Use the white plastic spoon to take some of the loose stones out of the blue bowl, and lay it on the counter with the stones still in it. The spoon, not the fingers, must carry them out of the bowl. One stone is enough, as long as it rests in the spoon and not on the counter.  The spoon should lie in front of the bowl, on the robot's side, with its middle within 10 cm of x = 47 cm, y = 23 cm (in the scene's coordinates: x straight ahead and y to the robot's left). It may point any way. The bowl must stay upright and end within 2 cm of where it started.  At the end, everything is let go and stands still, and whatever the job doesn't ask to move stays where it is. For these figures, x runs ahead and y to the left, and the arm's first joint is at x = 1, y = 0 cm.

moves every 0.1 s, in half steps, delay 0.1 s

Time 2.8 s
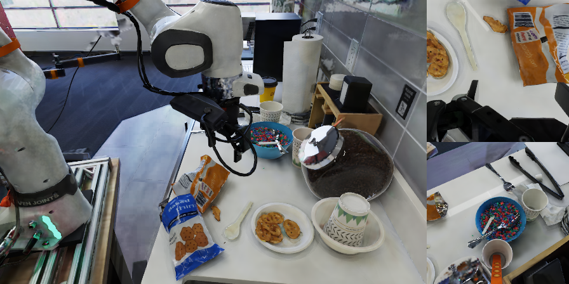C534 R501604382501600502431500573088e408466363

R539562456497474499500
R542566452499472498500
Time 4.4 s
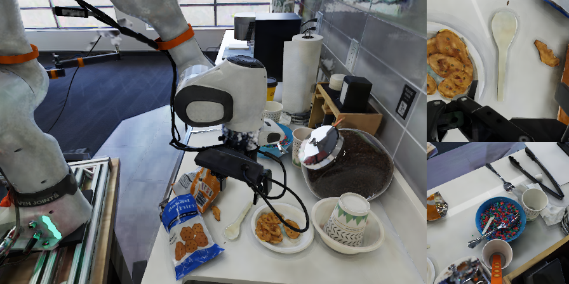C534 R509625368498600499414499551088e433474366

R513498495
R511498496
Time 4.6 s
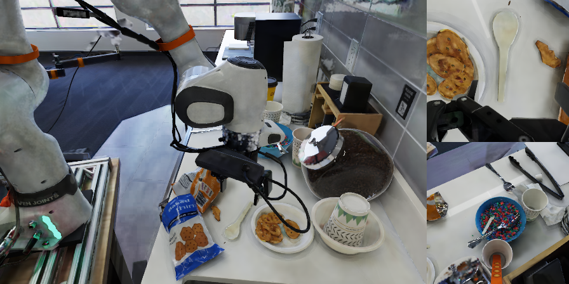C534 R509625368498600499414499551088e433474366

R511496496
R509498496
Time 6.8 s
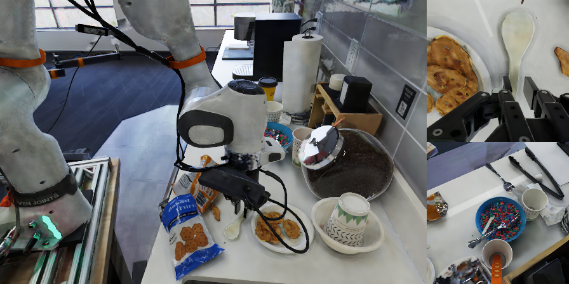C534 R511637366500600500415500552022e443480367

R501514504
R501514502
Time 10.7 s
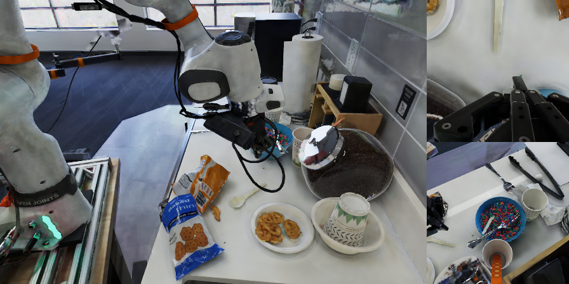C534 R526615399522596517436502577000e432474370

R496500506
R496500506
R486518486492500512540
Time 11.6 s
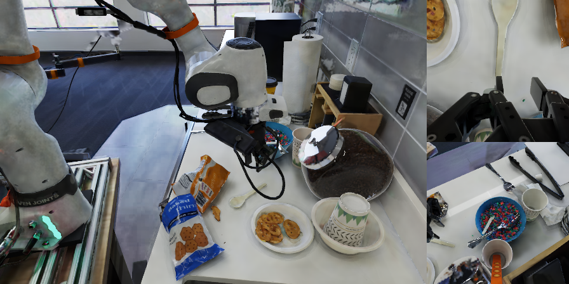C534 R521621393510599509436500577047e435475371

R492520479489504515540
R493518481490504512533
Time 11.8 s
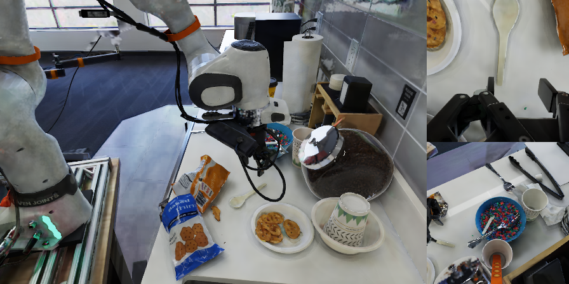C534 R521623391507600506436499577064e436476371

R494516483490504512524
R491514482491504510515
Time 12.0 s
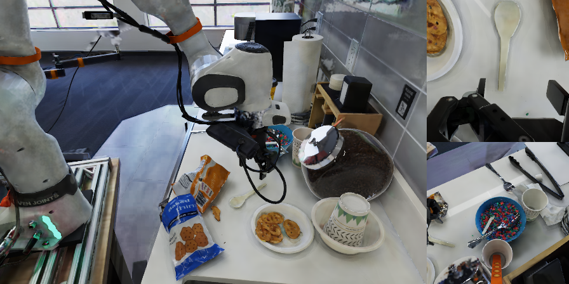C534 R520624390504600505436499577082e437477372

R491514482491504510506
R492512484491504510500
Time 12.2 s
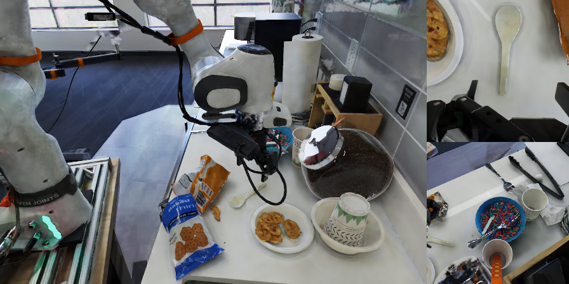C534 R520625389503600504436499577088e438477372

R495506487492504507500
R497502493494504507500
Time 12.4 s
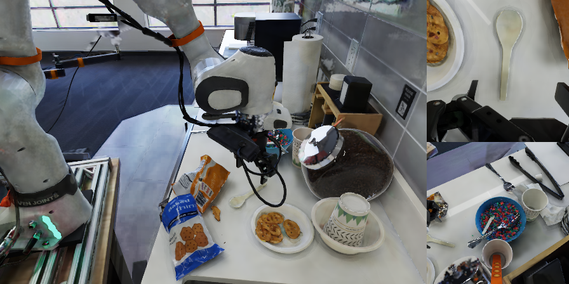C534 R519626389501600503436499577088e439478372

R498500494493504505500
R498500494495502504500
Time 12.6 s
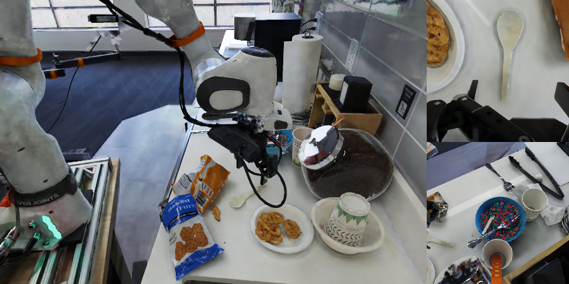C534 R519626388501600502437499577088e439478372

R498500494495502504500
R498500494
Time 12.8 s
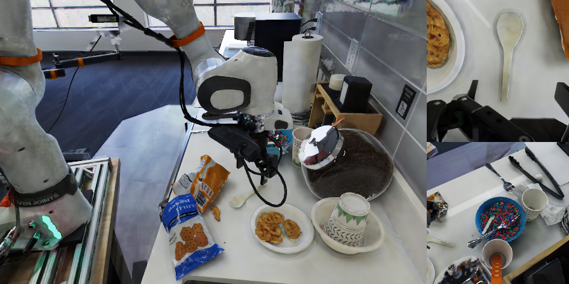C534 R519626388500600501437499577088e439478372

hold
hold
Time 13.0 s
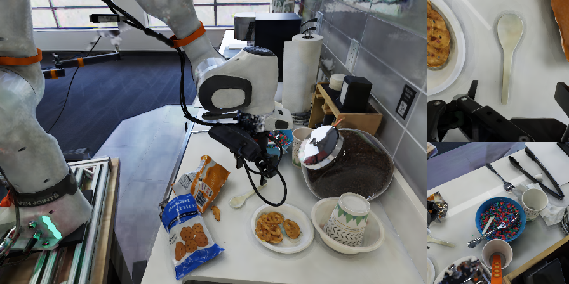C534 R519626388499600501437499578088e439478372

hold
hold
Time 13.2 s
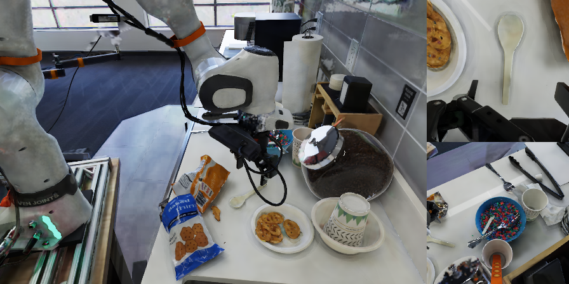C534 R519626388499600500437499578088e439478372

hold
R501510502500500500460
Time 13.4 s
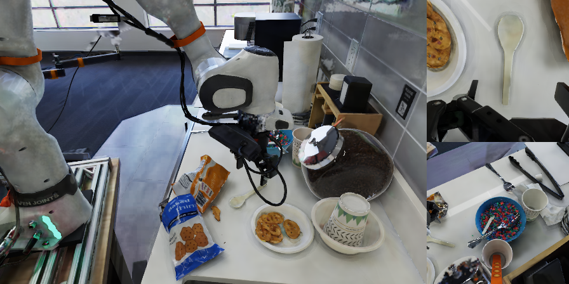C534 R519626388499600500437499578088e439478372

R501520502500500500460
R503528503500500500460
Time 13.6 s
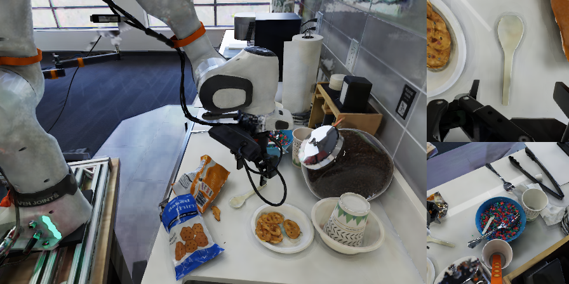C534 R519627388498600500437499578076e440478373

R505534502499502498460
R508536504501502497461
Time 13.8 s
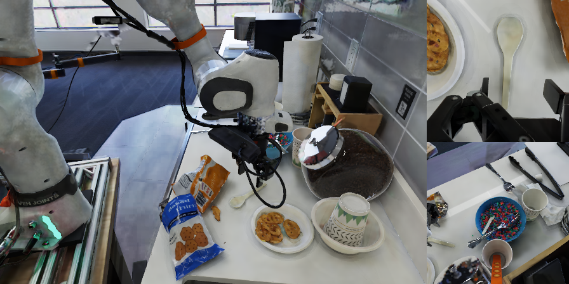C534 R518629387497600500438499578057e441479373

R510538505500502496470
R510538505502500495480
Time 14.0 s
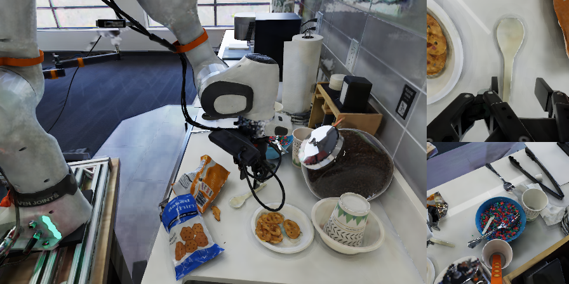C534 R518630387497600499438499578043e442480373

R510536505502500495489
R509530507
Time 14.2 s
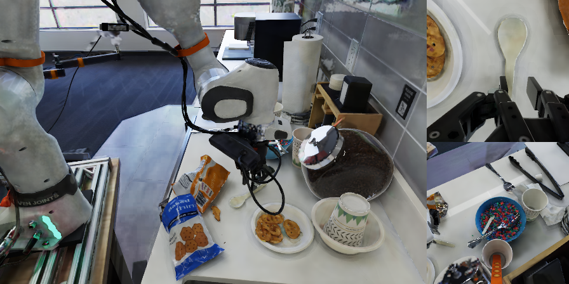C534 R519634387497600499438499578027e445482374

R509522507
R509520507
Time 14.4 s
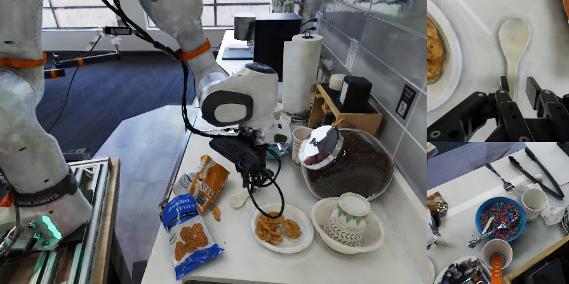C534 R519636387497600499438499578027e446483375

R507518508
R507518508
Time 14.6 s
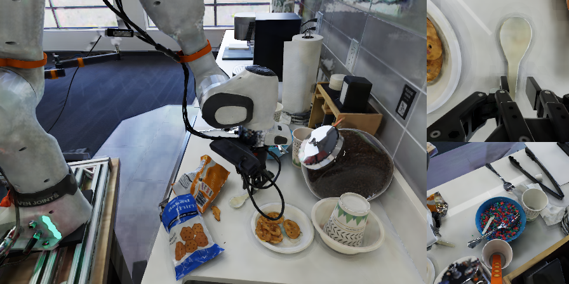C534 R519637387497600499438499578027e447484375

R507516508
R507516508
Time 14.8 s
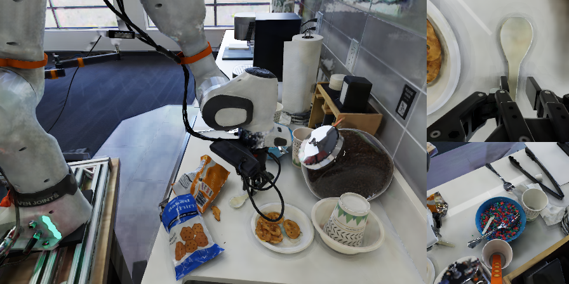C534 R519638387497600498438499578027e448484375

R507510508
R507506508
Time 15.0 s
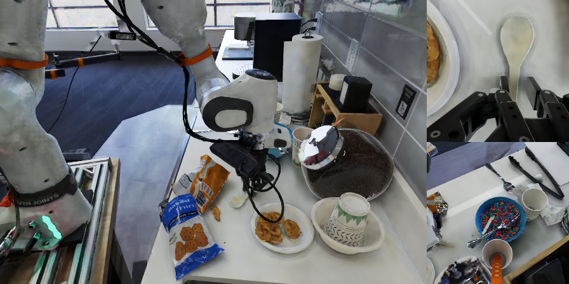C534 R519639387497600498438499578027e448485375

R507504508
R507502508505500496500
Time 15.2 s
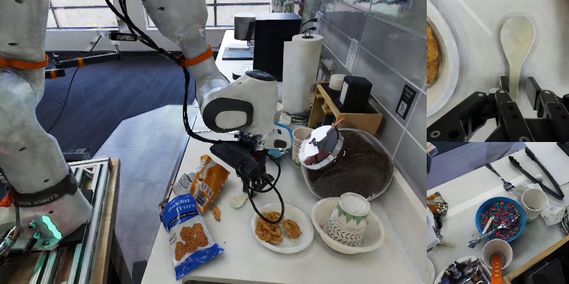C534 R519639387497600498438499578027e448485375

R505502507505500496500
R504502505
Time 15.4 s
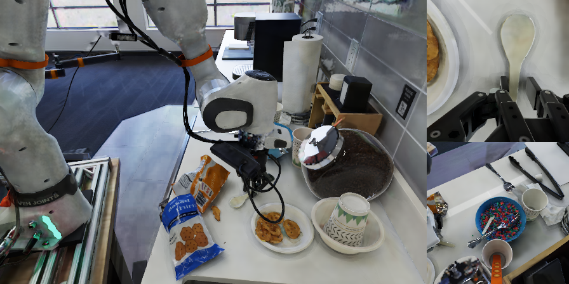C534 R519639388498600499438500578027e449485375

hold
hold
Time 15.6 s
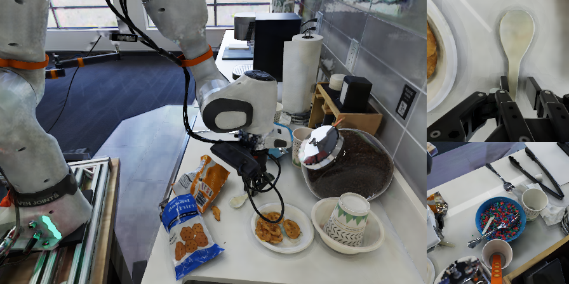C534 R520639388499600500438499579027e449485375

hold
hold
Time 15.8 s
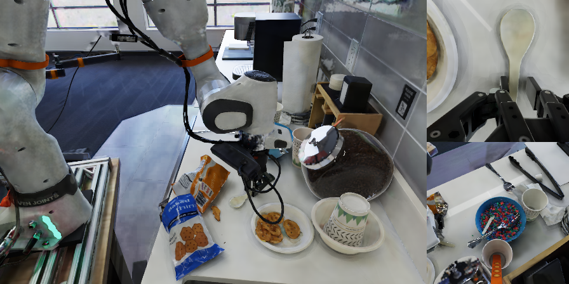C534 R520639388499600500438499579027e449485375

R496500500
R496500500
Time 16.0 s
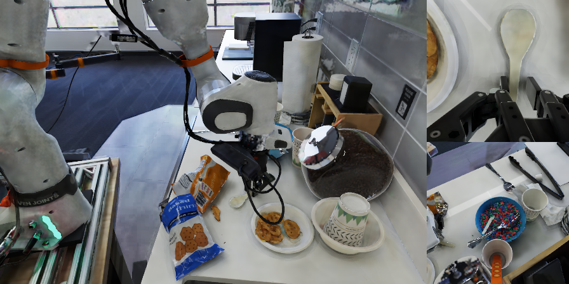C534 R520639388499600500438499578027e449485375

R496500500
R496500500
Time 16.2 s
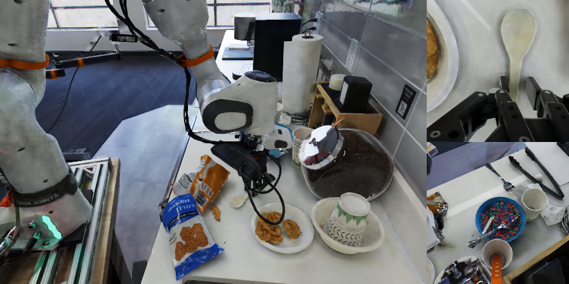C534 R520639388499600501438499578027e449485375

R496500500
R496500500500500500473
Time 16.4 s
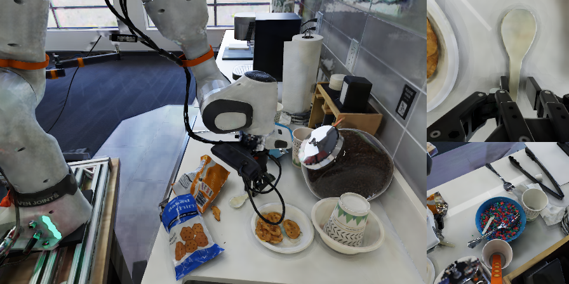C534 R520639388499600501438499578027e449485375

R496500500500500500473
R496500500498500501475
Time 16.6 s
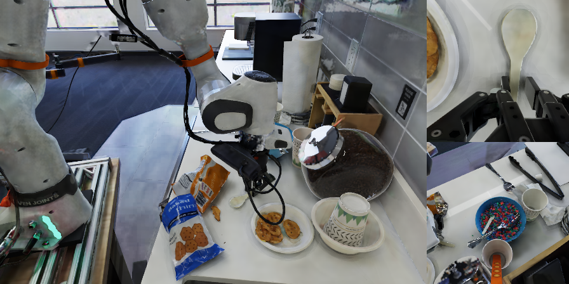C534 R520639388499600501438499578016e449485375

R494500502498500501485
R494500502498500501490
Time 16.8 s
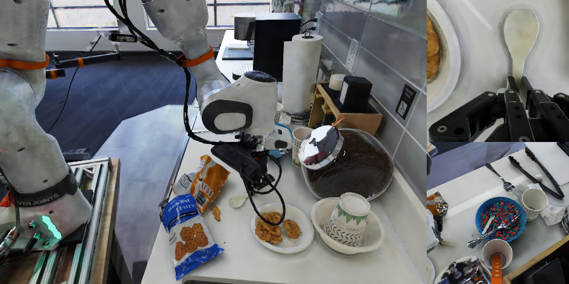C534 R520639388499600501438499578011e449485374

R494500502498500501490
R494500502498500501490
R494500502
R494500502
R494500502
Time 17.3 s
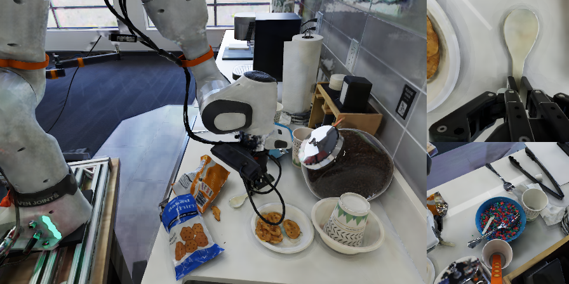C534 R520639388499600501437499578011e449485375

R496500500
hold
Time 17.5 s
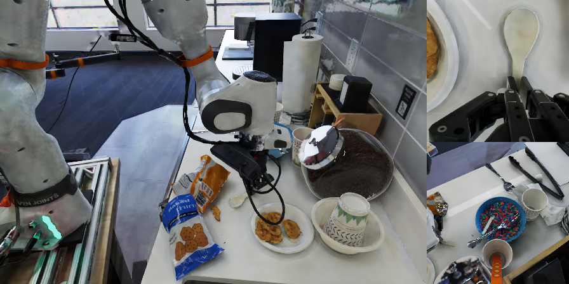C534 R520639388499600501437499578011e449485375

hold
hold
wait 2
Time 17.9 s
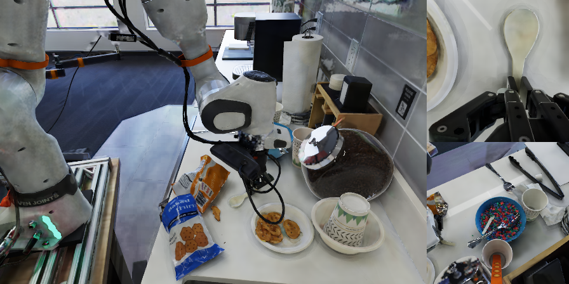C534 R520639388499600500437499578011e449485375

hold
hold
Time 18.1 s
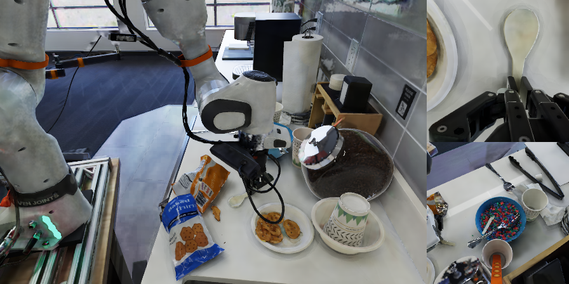C534 R520639388500600500437500578011e449485375

hold
hold
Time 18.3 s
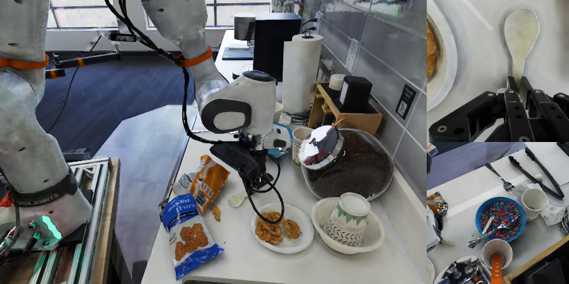C534 R520639388500600500438500578011e449485375

R503462507505504496490
R509424518507508491490
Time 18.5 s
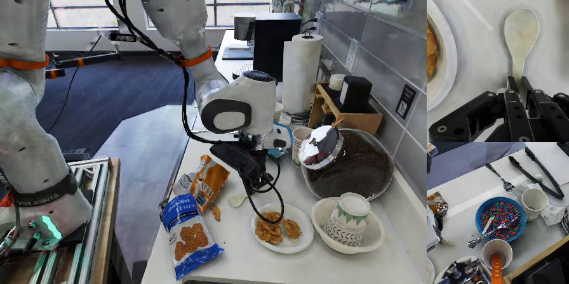C534 R520639388499600500438500578011e448485375

R514390533511512485490
R522366547514514480490
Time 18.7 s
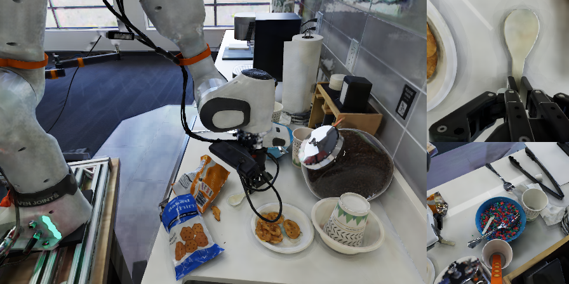C534 R520635389502600501440500580011e445482374

R523366566517518477490
R521376580517520477490
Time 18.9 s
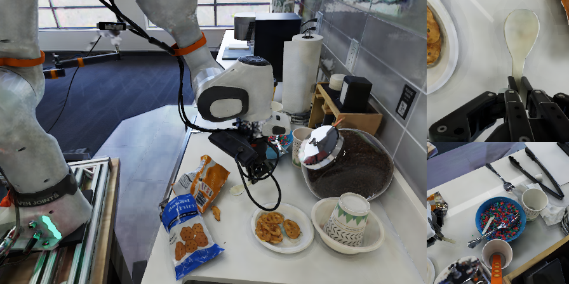C534 R522626393507600504443501582011e440479373

R521400590517522477490
R525422595517522477490
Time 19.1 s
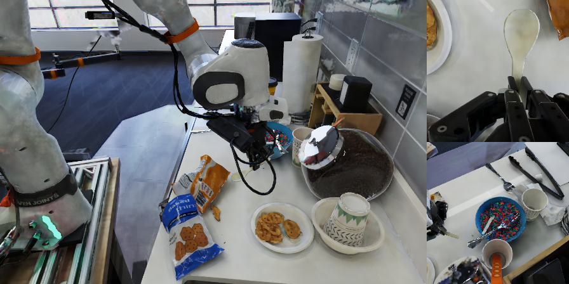C534 R523619399512599506447501585011e435476373

R525442585515520477490
R530452585513520478490
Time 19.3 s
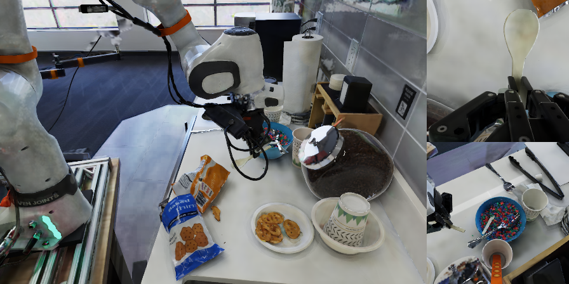C534 R524615406517598509451501587011e432475374

R534456585512522476490
R536458578511520477490
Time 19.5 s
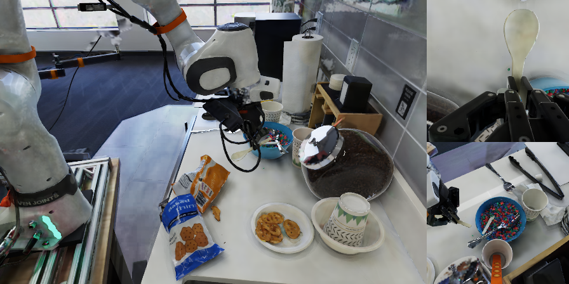C534 R525613412522597510456501590011e431474376

R542458578511520477490
R551460579510520475490
